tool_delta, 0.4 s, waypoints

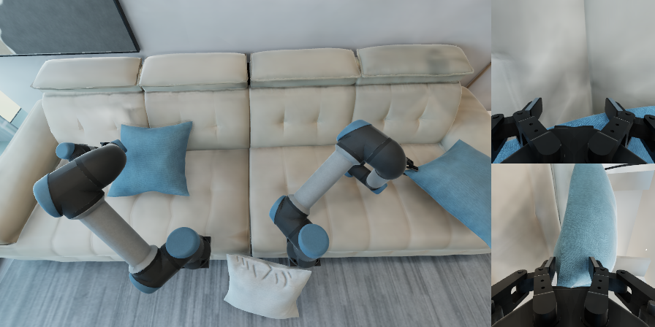R 804 978 547, 92 21 -33, 20 -98 -7, 44. L -769 1017 686, 16 87 46, 10 -48 87, 85. Camera 1516, -2 85 53, 100 3 0

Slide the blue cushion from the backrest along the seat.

R489464399507497501466 L408492513509495500500
